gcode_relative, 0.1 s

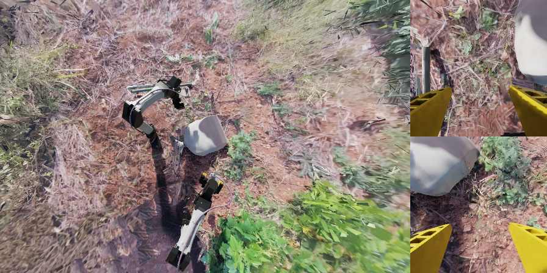R 276 -131 166, 44 36 -83, 63 -78 0, 93. L 313 463 165, 33 -7 -94, -19 -98 1, 93. Camera 259 -66 1229, 9 19 -98, 91 -43 0

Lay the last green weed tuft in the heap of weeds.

T1 G91 G1 X0.0 Y0.0 Z0.0 A0.0 B0.0 C0.0 S94.4
T2 G91 G1 X-0.4 Y0.3 Z-0.4 A0.0 B0.0 C0.0 S94.3
